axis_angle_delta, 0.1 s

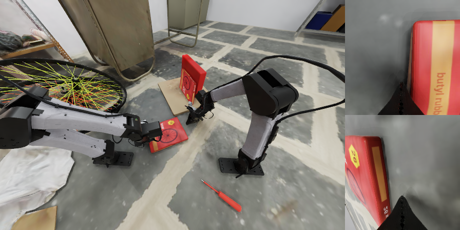R 244 -74 18, -28 63 -72, 29 -66 -69, 0. L 117 172 22, 30 9 -95, 39 -92 3, 0. Camera -105 -5 569, 60 5 -80, 6 -100 -2

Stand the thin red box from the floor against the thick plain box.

right position: -0.6 -0.3 -0.8; rotation: -0.24 0.89 -0.39 1.0
left position: 1.7 -4.0 0.5; rotation: -0.95 -0.33 0.00 4.1; gripper: 0.0
